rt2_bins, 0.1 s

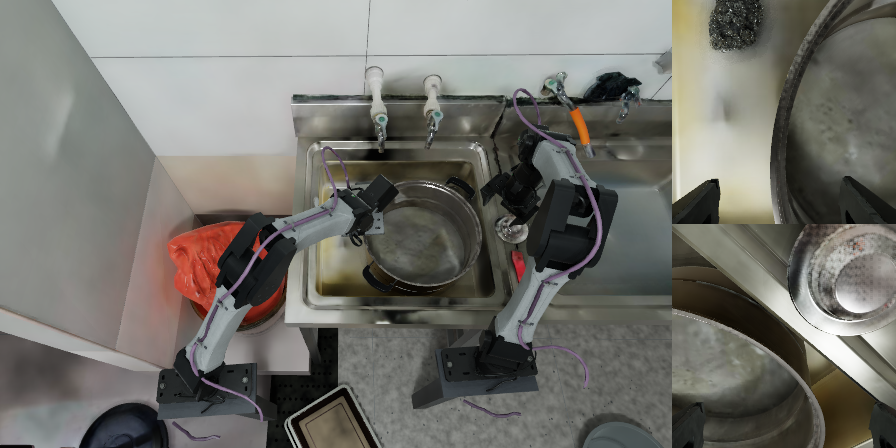R 343 -405 237, -5 10 -99, -78 -63 -2, 74. L 361 -71 191, 38 -14 -91, -7 -99 12, 53. Camera -127 23 1137, 46 -2 -89, -7 -100 -1

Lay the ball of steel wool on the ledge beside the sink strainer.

0 130 149 125 124 122 129 43 126 148 136 129 128 128 101
